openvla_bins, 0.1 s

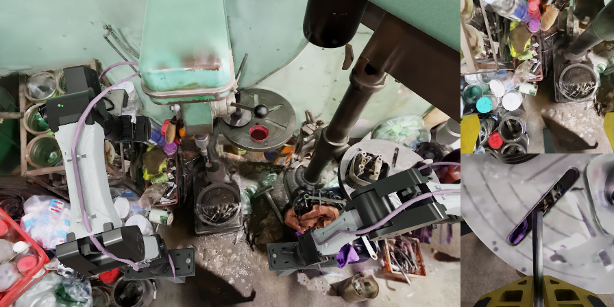R 508 184 764, -7 30 95, 97 -21 14, 7. L -279 -54 683, -2 7 100, 100 -6 2, 94. Camera 1245, 0 -52 -85

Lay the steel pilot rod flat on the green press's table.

117 115 122 128 130 130 0 128 128 128 128 128 128 255
